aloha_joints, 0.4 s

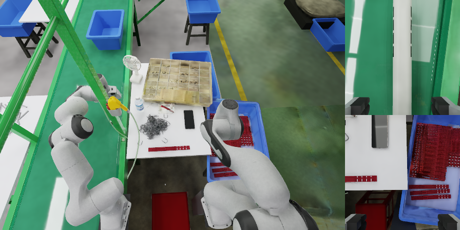R joints 0 -38 1 -159 0 120 46, 326 -305 297, -2 0 -100, -1 -100 0, 78. L joints 32 56 -32 -78 33 124 28, 724 418 81, -1 1 -100, 16 -99 -1, 66. Camera -92 -24 1217, 51 -3 -86, -5 -100 1
[0.556, 0.983, -0.563, -1.354, 0.575, 2.169, 0.489, 0.85, 0.004, -0.667, 0.017, -2.775, 0.006, 2.095, 0.805, 1.00]

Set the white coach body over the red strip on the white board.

[0.545, 1.025, -0.534, -1.368, 0.589, 2.231, 0.483, 0.72, 0.004, -0.667, 0.017, -2.775, 0.006, 2.095, 0.805, 1.00]
